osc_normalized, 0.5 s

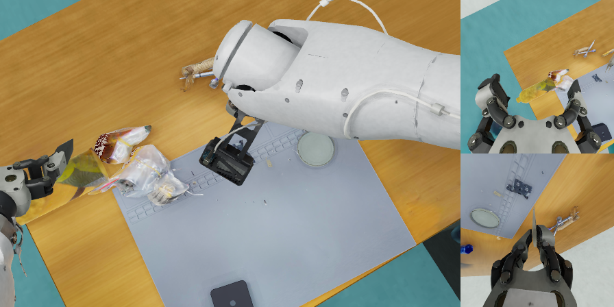R 495 -56 77, 15 1 -99, 62 77 10, 9. L 452 254 215, 79 -10 -61, -15 -99 -3, 121. Camera 224 21 916, 23 -4 -97, -17 -99 0

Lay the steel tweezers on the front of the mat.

[-0.242, -0.006, -0.007, 0.056, 0.076, -0.548, 1.00, 0.000, 0.000, 0.000, 0.000, 0.000, 0.000, -1.00]
